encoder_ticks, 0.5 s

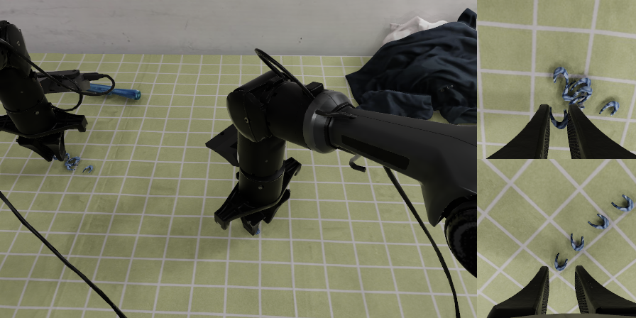R joints 41 127 -103 -1 67 -2, 347 -7 30, 2 2 -100, 67 -74 0, 23. L joints 7 131 -110 -3 68 3, 482 334 39, 9 1 -100, 3 -100 -1, 13. Camera 11 18 525, 68 0 -73, 0 -100 -1
2513,3488,881,2038,2813,2027,23,2128,3539,801,2014,2817,2087,13

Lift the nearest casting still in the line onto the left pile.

2514,3522,871,2036,2805,2025,24,2128,3542,821,2012,2794,2089,0
